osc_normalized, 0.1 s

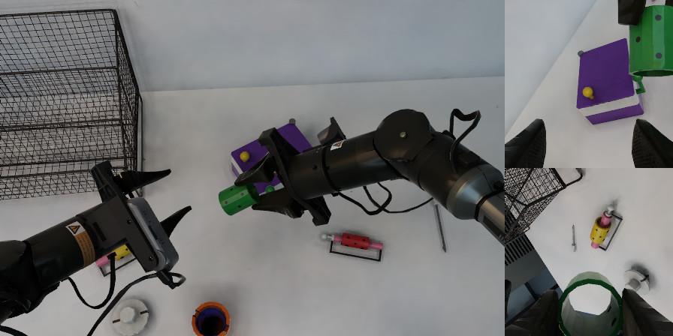R 304 -26 206, 14 75 -64, -51 -51 -70, 36. L 301 86 211, 61 -66 -43, -79 -43 -44, 48. Camera 10 -6 783, 49 -3 -87, -6 -100 0

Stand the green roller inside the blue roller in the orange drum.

[-0.049, 0.031, -0.035, -0.062, -0.053, 0.110, 0.40, 0.049, 0.165, -0.044, 0.111, -0.007, 0.148, 0.30]
